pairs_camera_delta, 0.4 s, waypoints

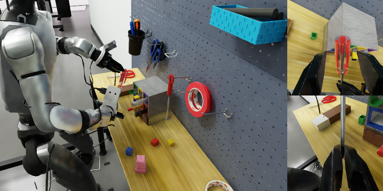R -115 35 899, 14 -23 96, 96 29 -7, 5. L -97 -102 914, 77 49 41, 46 0 -89, 44. Camera 605, 0 -84 -55

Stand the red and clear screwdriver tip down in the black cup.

R: position x=+1 y=+1 z=-1 rotation rx=-0.1 ry=+0.1 rz=+0.0 grip=-5 | L: position x=+0 y=+3 z=-4 rotation rx=-0.5 ry=+0.5 rz=+0.1
